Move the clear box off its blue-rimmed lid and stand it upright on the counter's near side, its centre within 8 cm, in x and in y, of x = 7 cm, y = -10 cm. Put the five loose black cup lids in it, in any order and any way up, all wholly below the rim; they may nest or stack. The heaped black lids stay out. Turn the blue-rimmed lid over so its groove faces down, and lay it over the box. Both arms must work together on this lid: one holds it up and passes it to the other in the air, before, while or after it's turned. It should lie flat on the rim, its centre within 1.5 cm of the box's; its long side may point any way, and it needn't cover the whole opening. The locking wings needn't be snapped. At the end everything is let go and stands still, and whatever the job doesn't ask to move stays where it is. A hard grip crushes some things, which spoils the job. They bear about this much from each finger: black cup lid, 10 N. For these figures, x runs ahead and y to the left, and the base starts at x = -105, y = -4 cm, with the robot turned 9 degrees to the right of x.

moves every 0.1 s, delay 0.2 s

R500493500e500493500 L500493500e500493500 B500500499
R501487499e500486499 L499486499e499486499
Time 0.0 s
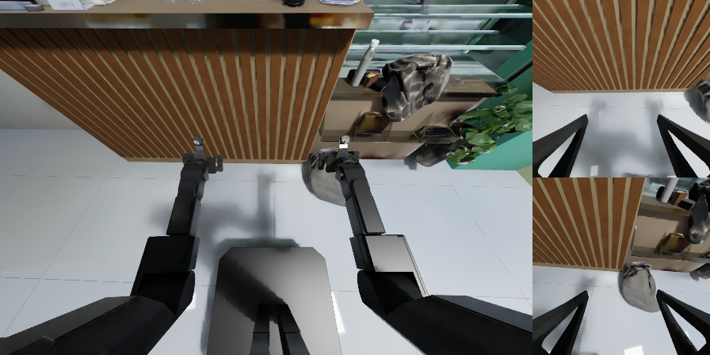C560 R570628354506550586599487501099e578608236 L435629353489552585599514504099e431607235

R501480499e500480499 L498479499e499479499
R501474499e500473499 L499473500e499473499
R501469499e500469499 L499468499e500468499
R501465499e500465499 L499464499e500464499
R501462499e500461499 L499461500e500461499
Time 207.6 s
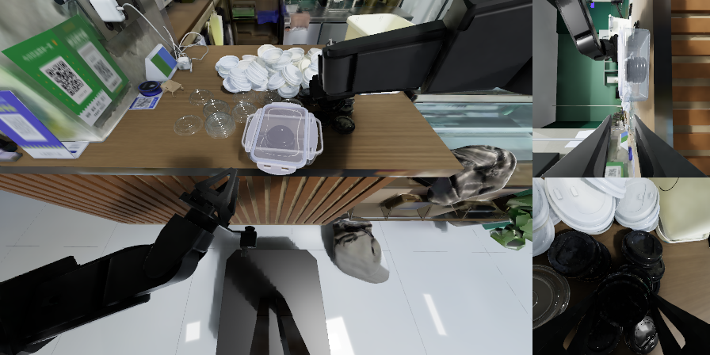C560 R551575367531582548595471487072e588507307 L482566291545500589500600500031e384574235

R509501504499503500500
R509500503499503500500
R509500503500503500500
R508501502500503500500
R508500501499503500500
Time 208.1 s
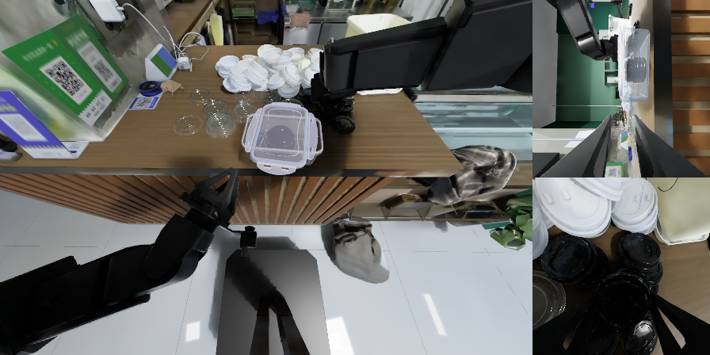C560 R552575368532583547595471487072e588506307 L482566291545500589500600500031e384574235

R508499502
R507500501
R505500501
R503500500
R503500500
R502500500
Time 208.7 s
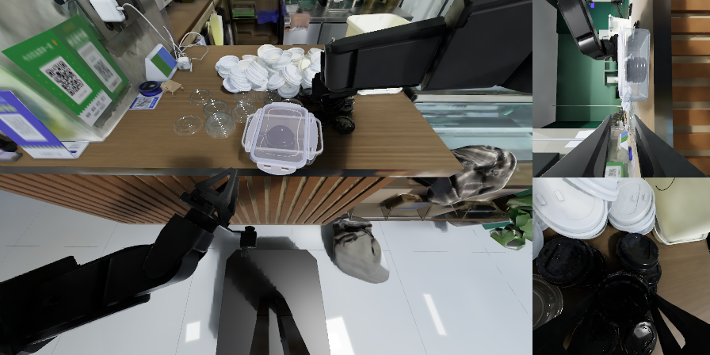C560 R553576369532583546595471485072e588506307 L482566291545500589500600500031e384574235

R502499500
R502499500
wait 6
R500500500
R501501500
R502502501
R502504501
R502505501
R502505500
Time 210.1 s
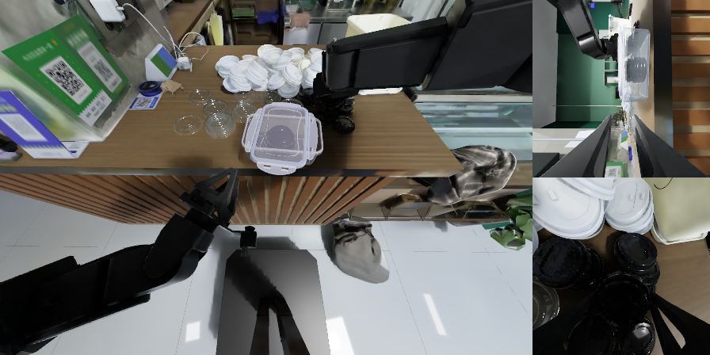C560 R554576369533583546594471485072e588506307 L482566291545500589500600500031e384574235

R501504501
R501503501
R500502500501500500508
R500501500501500500508
R499501500500500501506
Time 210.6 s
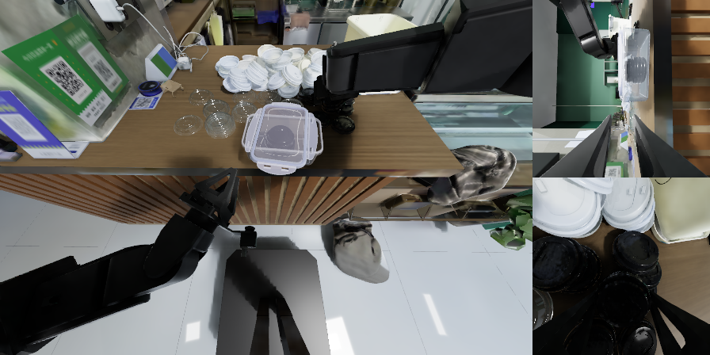C560 R555578369533583545594471485074e589508307 L482566291545500589500600500031e384574235

R498500500
hold
R498499501
hold
hold
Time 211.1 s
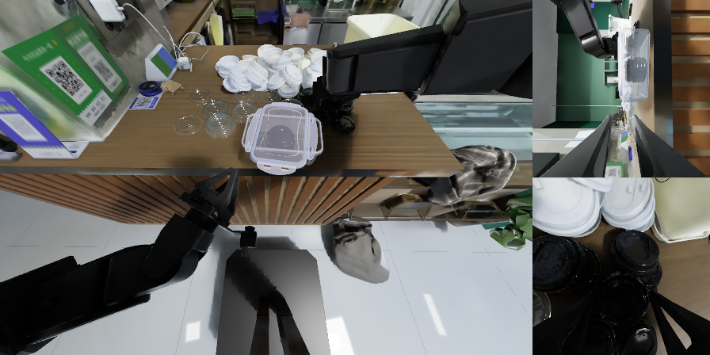C560 R555578369533583545594471485080e589508307 L482566291545500589500600500031e384574235

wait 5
R500499500
R501500500
R502500500
R504500500
R506498501
R507498500
